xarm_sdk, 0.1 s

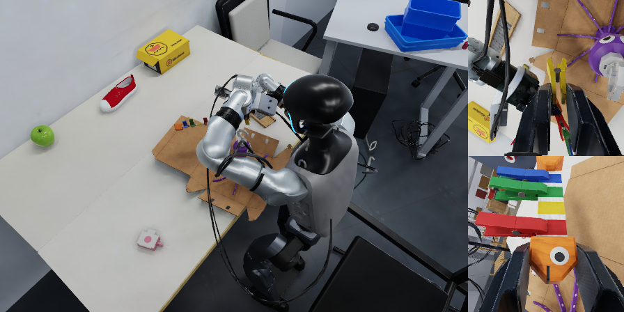R 367 -10 149, 29 90 -32, 39 -42 -82, 34. L 247 -28 249, 15 -29 -95, -41 85 -33, 12. Camera -145 516 958, 37 -46 -81, -78 -63 0
right.set_servo_cartesian([366.6, -9.9, 148.8, -111.4, -28.3, -7.4])
right.set_gripper_position(358)
left.set_servo_cartesian([247.0, -28.2, 249.0, -160.9, 0.5, -154.0])
left.set_gripper_position(127)

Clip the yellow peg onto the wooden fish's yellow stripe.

right.set_servo_cartesian([366.7, -9.8, 148.9, -111.5, -28.4, -7.4])
right.set_gripper_position(207)
left.set_servo_cartesian([278.2, -0.7, 274.5, -157.3, 2.8, -151.5])
left.set_gripper_position(0)
